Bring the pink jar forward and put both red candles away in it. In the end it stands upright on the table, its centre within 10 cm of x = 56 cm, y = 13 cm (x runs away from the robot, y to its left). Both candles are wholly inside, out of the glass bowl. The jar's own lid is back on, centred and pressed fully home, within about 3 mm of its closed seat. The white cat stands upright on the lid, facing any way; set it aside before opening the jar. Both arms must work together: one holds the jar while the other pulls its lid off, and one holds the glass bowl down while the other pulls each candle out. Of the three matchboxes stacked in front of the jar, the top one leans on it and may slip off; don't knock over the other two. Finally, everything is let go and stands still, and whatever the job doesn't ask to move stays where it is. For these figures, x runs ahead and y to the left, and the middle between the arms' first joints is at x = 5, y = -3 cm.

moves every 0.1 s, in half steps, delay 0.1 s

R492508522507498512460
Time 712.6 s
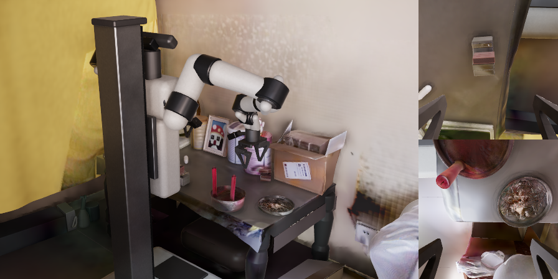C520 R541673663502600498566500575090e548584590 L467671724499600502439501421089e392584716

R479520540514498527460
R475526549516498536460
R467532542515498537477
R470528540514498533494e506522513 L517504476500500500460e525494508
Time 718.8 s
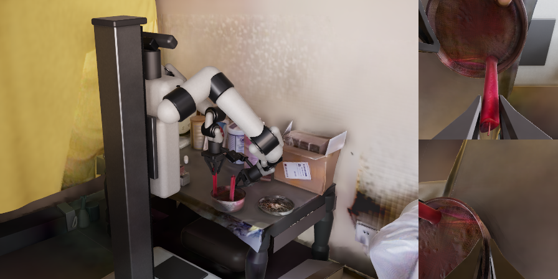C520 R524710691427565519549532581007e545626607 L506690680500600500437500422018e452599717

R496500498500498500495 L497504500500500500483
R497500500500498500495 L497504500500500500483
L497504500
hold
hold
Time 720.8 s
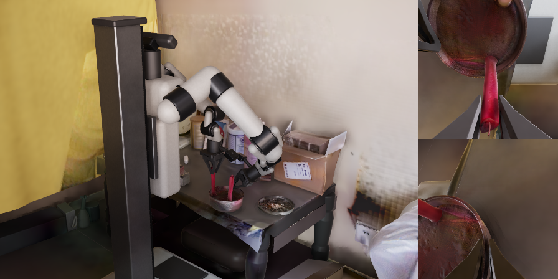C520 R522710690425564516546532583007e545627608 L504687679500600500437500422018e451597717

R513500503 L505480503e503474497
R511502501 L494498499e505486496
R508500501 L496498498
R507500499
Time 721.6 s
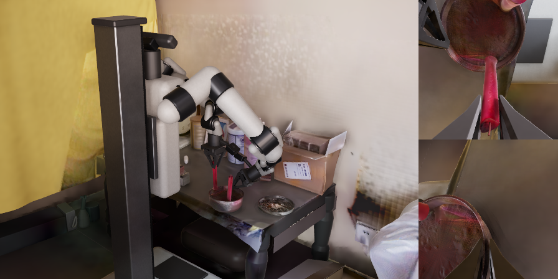C520 R523710691426565517547532582007e545627607 L505683680501600500437501422018e451592717

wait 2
L480500524
L463500546
L455500559
L455500559
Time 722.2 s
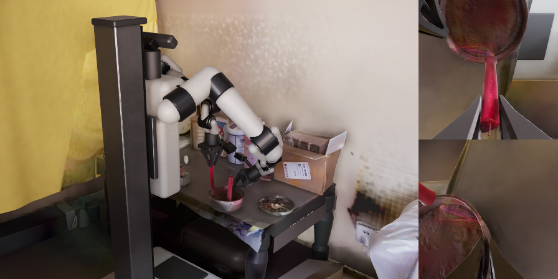C520 R523710691426565518547532582007e545627607 L501683685501600500437501422018e446589719

L456498557
L456498554
L459502557
L456508554
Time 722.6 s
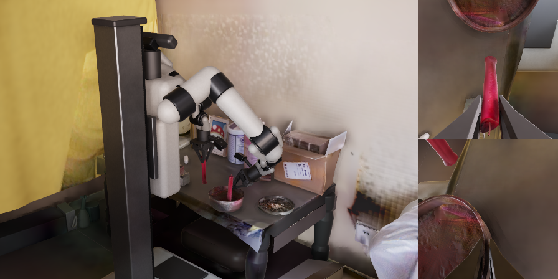C520 R523710691426565518547532582007e545627607 L493684696501600501437501422018e437582720

L461510544
L471528534
L477550529
L478552523
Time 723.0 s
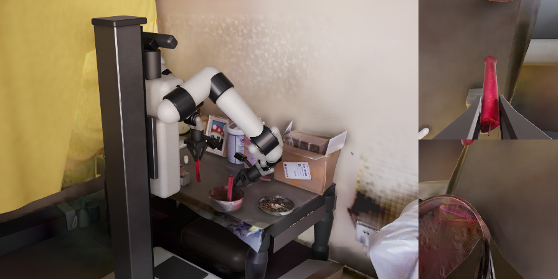C520 R523710691426565518547532582007e545627607 L487688705502600502437502423018e431580720

L479554509
L488556507
L488550504
L494536492
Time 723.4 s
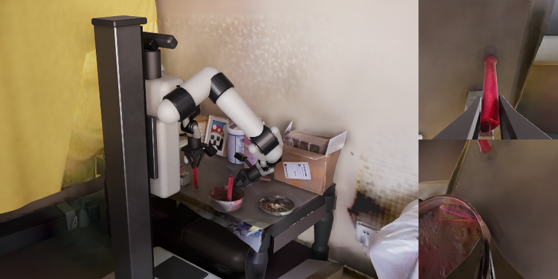C520 R523710691426565518547532582007e545627607 L483698709501600501438502422018e430585721

L501516492
L500506497e494514502
L500506497500502500528e494514502
L498508494498500501528
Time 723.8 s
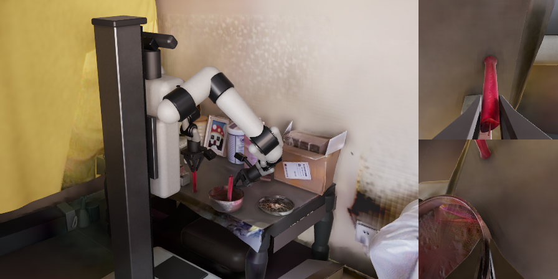C520 R523710691426565518547532582007e545627607 L483700708501600501437501423019e431587721

L495506494498500501524
L497502500498500501505
hold
hold
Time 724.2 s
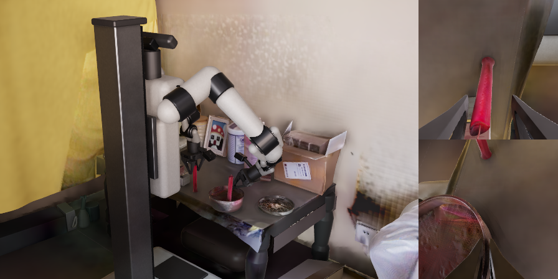C520 R523710691426565518547532582007e545627607 L483701708500600500436500423044e430588722

hold
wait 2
L500454500
L502408499
L520388481
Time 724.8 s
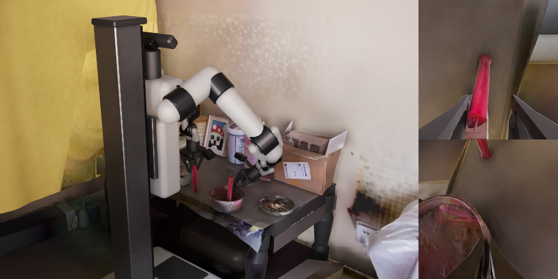C520 R523710691426565518547532582007e545627607 L482697707499600499436499423044e429586721

L533398465
L538432446
L543458445
L542470450e537524504
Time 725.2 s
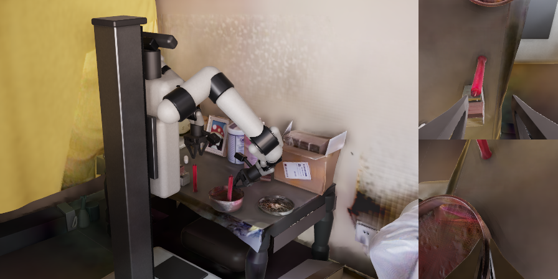C520 R523710691426565518547532582007e545627607 L488680700499600500437499422044e430578720

L543484442e545540505
L545500435
L549504434
L535502461
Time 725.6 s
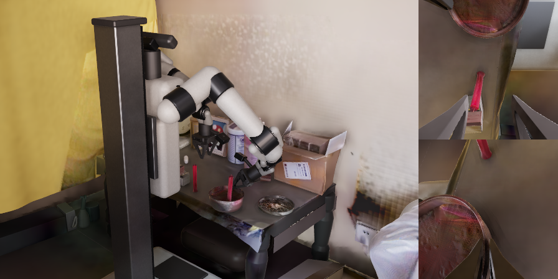C520 R523710691426565518547532582007e545627607 L497676690500600500437500422044e439584720

L534502459
L542500456e560512479
L556500439e574506471
L538498458
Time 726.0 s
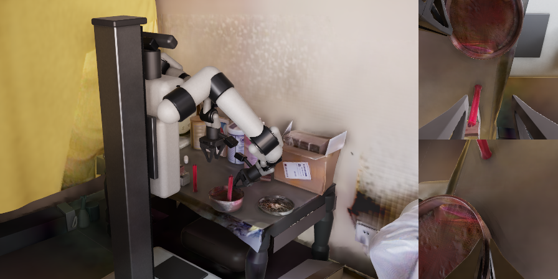C520 R523710691426565518547532582007e545627607 L505677681499600499438499422044e449589718

L535498464
L540500457e559486465
L547500444e569480455
L537496460
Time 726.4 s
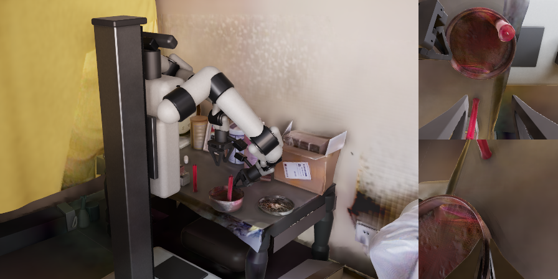C520 R523710691426565518547532582007e545627607 L513677672499600499438498422044e459589713

L531496472
L527500476e536472465
L526500471e537464460
L521496478
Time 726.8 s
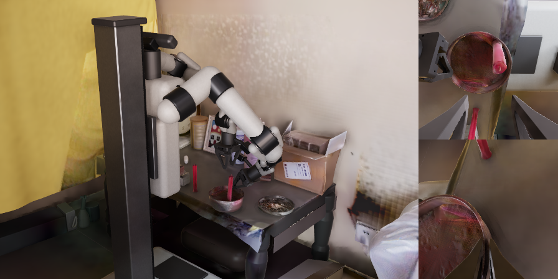C520 R523710691426565518547532582007e545627607 L519677666500600499437500422044e467586707

L516498482
L509502485e519476472
L508502488e519468469
L508498491
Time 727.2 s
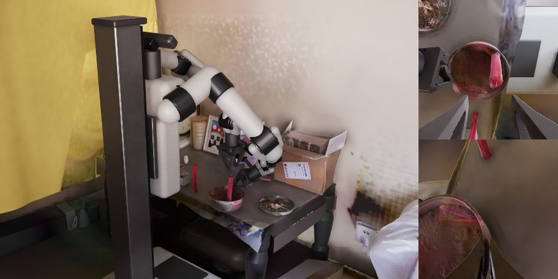C520 R523710691426565518547532582007e545627607 L522677663500600499437500422044e471582702

L508498491
L505502491
L507502492e513474471
L503502495e512468470
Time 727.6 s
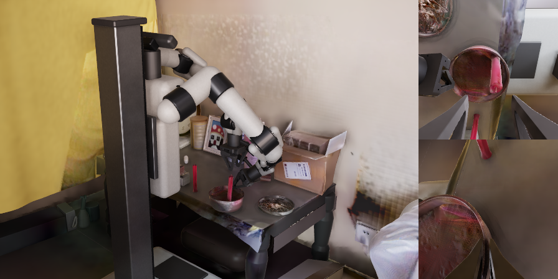C520 R523710691426565518547532582007e545627607 L524676661501600499437500422044e473580699

hold
hold
L496502501
hold
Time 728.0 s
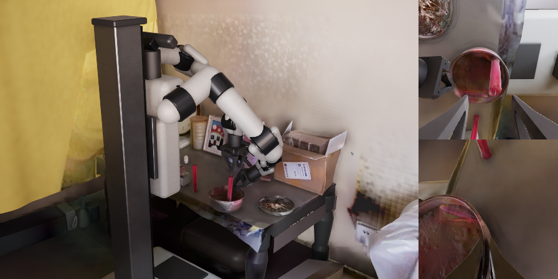C520 R523710691426565518547532582007e545627607 L524676661501600500437500423044e474576696

hold
hold
hold
L490522500
L486540501
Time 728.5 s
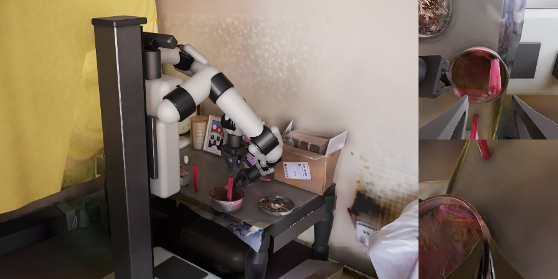C520 R523710691426565518547532582007e545627607 L524677661500600500436500423044e475576695

L484542503
L494534499e510506487
L500528500e512498480
L500520500
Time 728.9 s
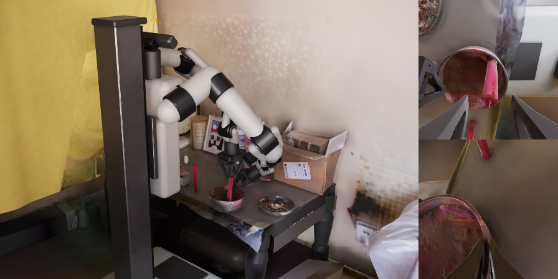C520 R523710691426565518547532582007e545627607 L521685661500600500437500423044e475579695

L503512497
L499514498
L500516497e509498485
L499516496e509494482
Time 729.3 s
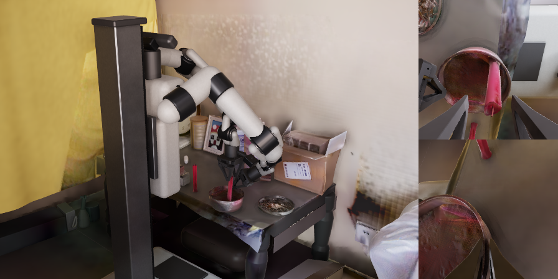C520 R523710691426565518547532582007e545627607 L521688661501600501437501423044e477579693

L500510497
L504508499
L498512501
L499510498
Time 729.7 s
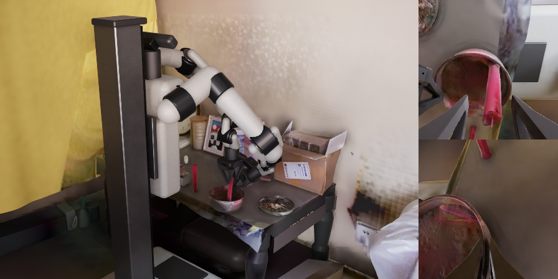C520 R523710691426565518547532582007e545627607 L521690662501600501436501423044e478579691

L498506494498500501460e506494488
L502502496500500500460e506492488
L502498499500500500471
L503498500500500500483
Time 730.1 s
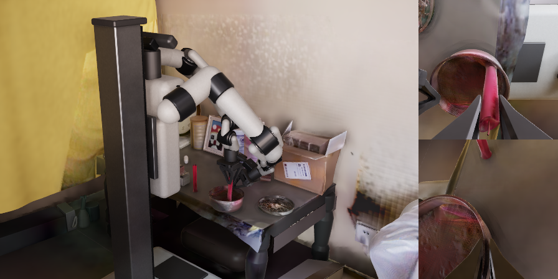C520 R523710691426565517547532582007e545627608 L521691661500600500436500423018e478579689

L503498500500500500483
L501500502500500500483
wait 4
L501490502
L500480500
L503460500
L501448502
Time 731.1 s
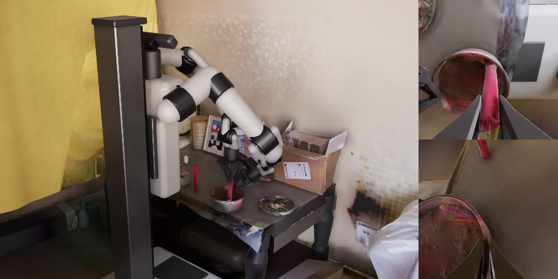C520 R523710691426565518547532582007e545627608 L521689661500600500436500423018e478577689

L497466500e492464491
L494490499e498482491
L496500495
L493502495
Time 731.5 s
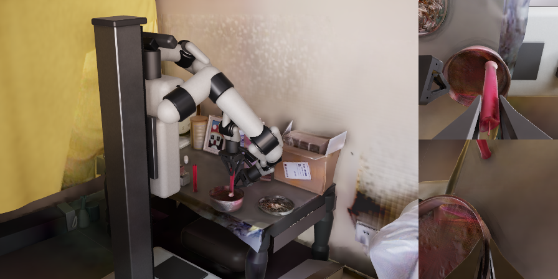C520 R523710691426565518547532582007e545627608 L522683662501600501437501422018e477571689

L493502495
L493502495
L495502497
hold
hold
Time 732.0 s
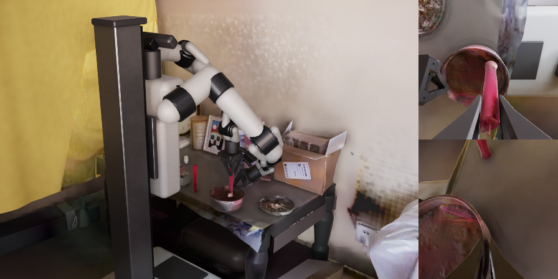C520 R523710691426565518547532582007e545627608 L522683661500600501437501423018e476571689

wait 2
L482500522
L464500547
L457500571
L477498555
R500500500500500500525 L477498547
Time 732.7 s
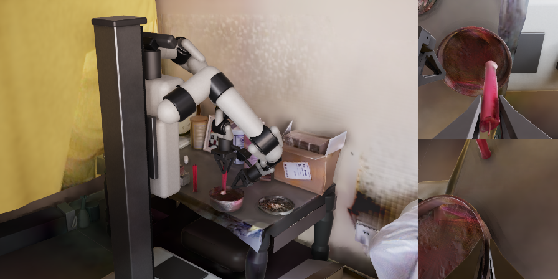C520 R523710691426565518547532582007e545627608 L515683669499600500437500423018e472569693

R500500500500500500525 L469498551
R500500500500500500519 L456500569
L475498551
R507480499498502501483 L476498543
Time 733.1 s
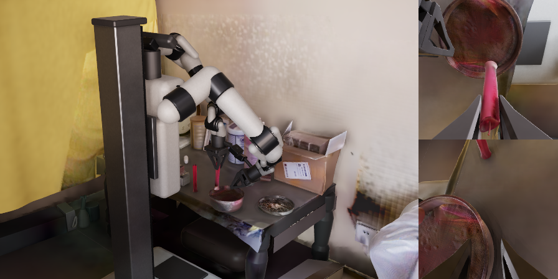C520 R523710691426565518547532582030e545626607 L508683679499600500437500423018e465566698

R514458499498502501483 L468500549
R516444500498502504491 L455502568
R513454507 L474498550e461500532
R499464511496508508500 L482516535e471522534
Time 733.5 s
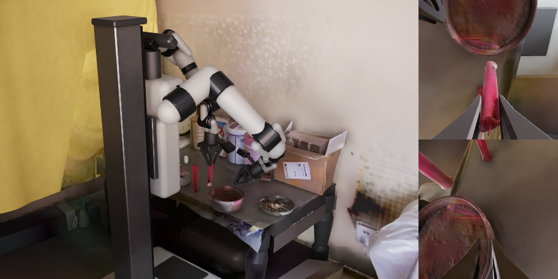C520 R526705690426565518549533581011e547623606 L501684689499600501436500423018e459564702

R487464516491518515500 L478540536
R484464518493516516500 L472546536
R486466521491518515500 L478552533
R486464524490520516500 L489562522e488566536
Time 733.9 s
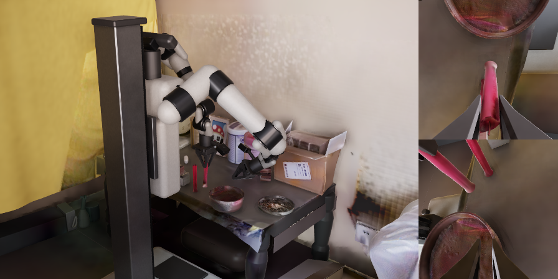C520 R524700692422559521553543573011e547621605 L496690696500600500436500423018e455569707

R486468521494516515500 L490558516e485566535
R486466524493518516500 L492542506
R481462528490524519500 L506528508
R476460530489524522500 L509516508
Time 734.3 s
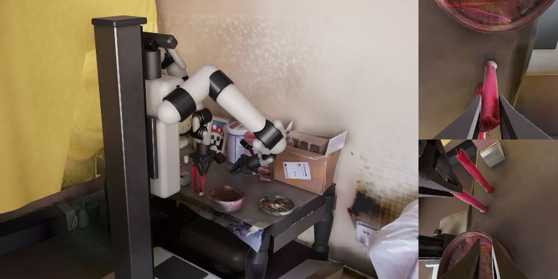C520 R521694695420553528557554562011e548621605 L493700697499600499437498423018e454578712

R479462528489524522500 L507508502e489522512
R481468528488524523500 L505502503503500497528e486518514
R480470529489522524500 L501502504502498499528
R481478531487520526500 L500502503502500499524
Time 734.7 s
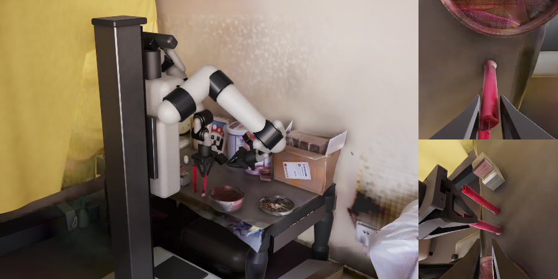C520 R518688701419544538558567547011e548622606 L494701698500600500437499423030e453581713

R481482531487520529500 L503502503502500499506
R490488529490518526500 L504470505
R492494525492514522500 L501442502
R492494525492512519500 L505420506e466448502
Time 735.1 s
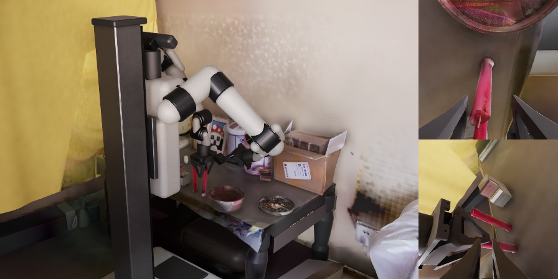C520 R516685706417533545551579534011e546625608 L493699697500600500436499423045e452579713

R492492519496508514500 L508446509e473468504
R495494519495508517500 L504454517
R498498523494512521500 L506442523
R496498527493514523500 L512424534
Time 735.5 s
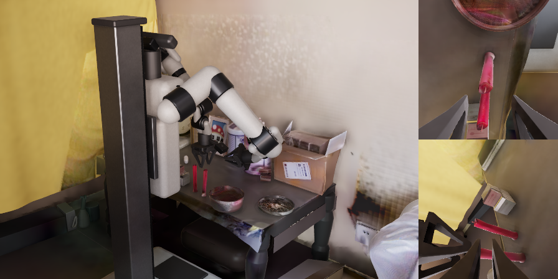C520 R515685709418527550544586527011e545628611 L495688698500600499437499423045e447571713

R493500529493512526500 L522424536
R496502529493510526500 L520430538
R497498528495510525500 L522436536
R496494529496510527500 L528440541503500497517
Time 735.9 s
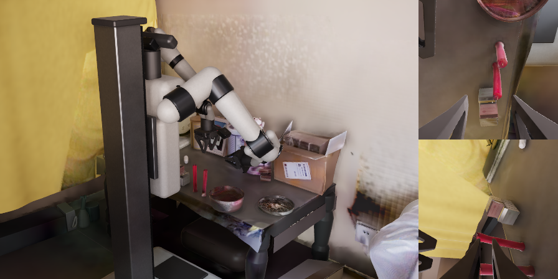C520 R516687714419518555533593518011e542632615 L498674704499600500437499423045e443561710

R497496531494512528500 L535444549505500496517e484478493
R494496528495510525500 L534450545502500496510e486486496
R493496526496510524500 L533460548503498497500
R497496528496510524500 L539466554505498496500
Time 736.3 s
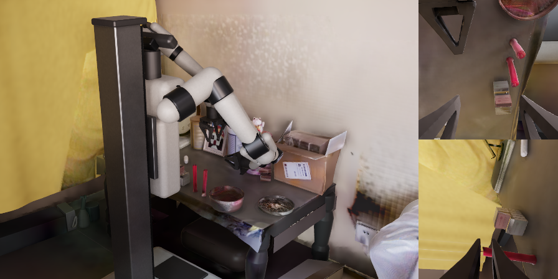C520 R516688719421509561519598511011e539636620 L504665713501600501436501423061e441557708

R497498528496510527500 L550462555505500493500
R496496529497510525500 L552470548503502495500
R496494529496510524500 L552476551503500495500
R497492528496510524500 L552480551505500493500
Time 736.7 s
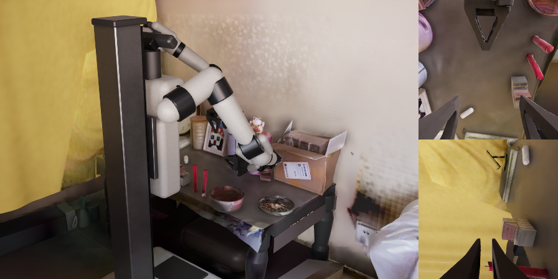C520 R516690723425501566506600505011e536638626 L512658724504600505437507422061e443557707

R498492520500508518500 L536490532
R497490513503504510500 L537494529500502497500
R498490507 L546492537501502494500e519524510
R501490504 L553486550502500493500e522528511
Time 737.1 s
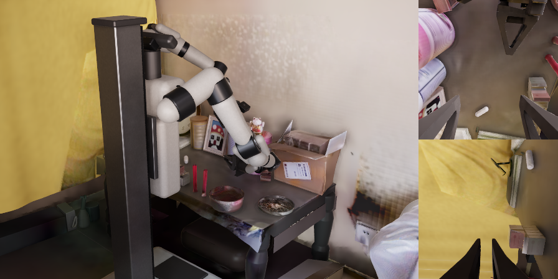C520 R516690726428496569498600503011e534639629 L521656733508599509437512423061e447559707

R500492503 L528496529
R500492503 L528498529500500497500
R500492503 L543492537502502496500
R500494503 L554486551503500495500
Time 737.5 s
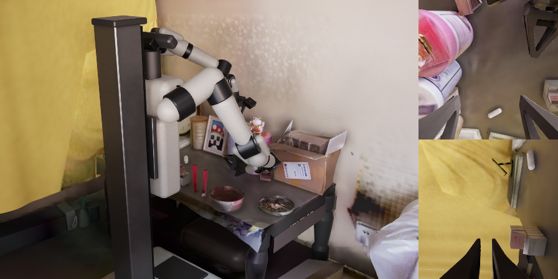C520 R516690726428495569497600504011e534639629 L528654742511599511438516423061e451562708

L533494528
L532498523500502497500
L542494536502502496500
L548490546503500495500
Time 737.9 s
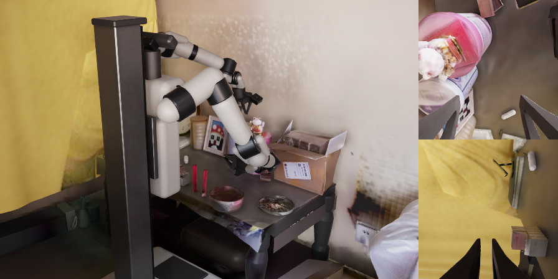C520 R516689726428494569496600504011e534639629 L536651750514598514438520424061e457566707

L533496528
L527502517499502498500
L527500517500500497500
L525498521
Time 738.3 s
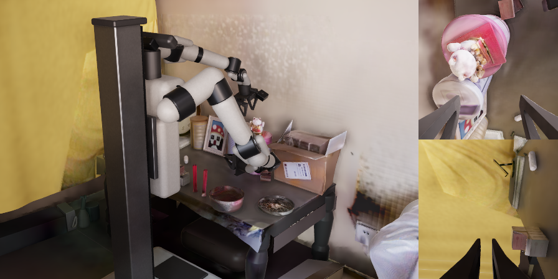C520 R516689727428494569496600504011e534639629 L543649758517597517439524424061e463571705

L520500515499500498500
L515500509e513516500
L512502506
L506504508
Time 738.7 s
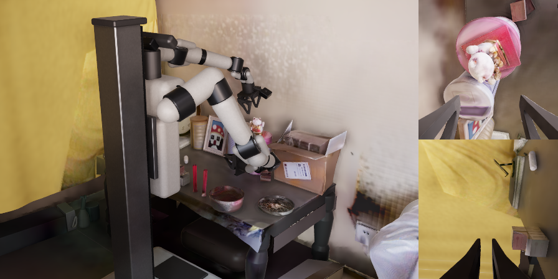C520 R516689727428494569496600504011e534639629 L547648761519597518439526425061e467574704

L505504506497500500500
L507502502
L507500502
L507502505499500498500
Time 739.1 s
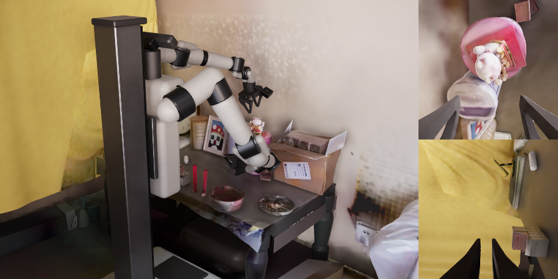C520 R516689727428494569496600504011e534639629 L549648763519597518440526425061e469575703

L505504503
L501504502
hold
hold
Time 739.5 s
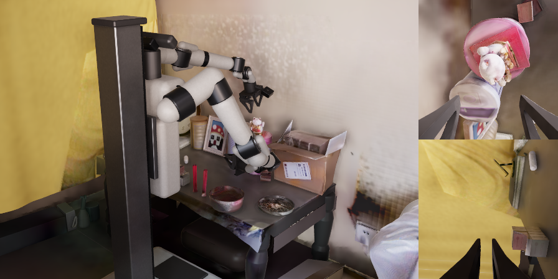C520 R516689727428494569496600504011e534639629 L550648764520596518440527425061e471576702

hold
L502512499496486498500
L504522499493470495500
L506530498492462496500
L509530495492464493500
